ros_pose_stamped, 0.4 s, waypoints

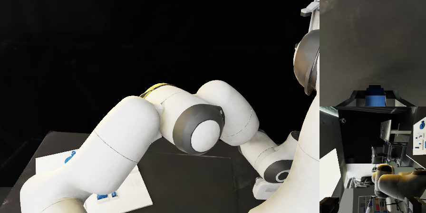R 401 -310 615, -40 91 -11, 4 -10 -99, 78. L 316 -351 47, -1 1 -100, -1 -100 -1, 20. Camera -387 31 880, 84 3 -54, 4 -100 0
right_pose: {position: {x: 0.4013, y: -0.3103, z: 0.6152}, orientation: {x: -0.727, y: -0.153, z: 0.139, w: 0.654}}
right_gripper: {position: 0.0780}
left_pose: {position: {x: 0.3162, y: -0.3506, z: 0.0465}, orientation: {x: -1.000, y: 0.006, z: 0.003, w: 0.005}}
left_gripper: {position: 0.0199}

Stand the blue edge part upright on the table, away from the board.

right_pose: {position: {x: 0.4014, y: -0.3103, z: 0.6153}, orientation: {x: -0.728, y: -0.153, z: 0.139, w: 0.654}}
left_pose: {position: {x: 0.3169, y: -0.3506, z: 0.0381}, orientation: {x: -1.000, y: 0.005, z: 0.005, w: 0.005}}
left_gripper: {position: 0.0097}
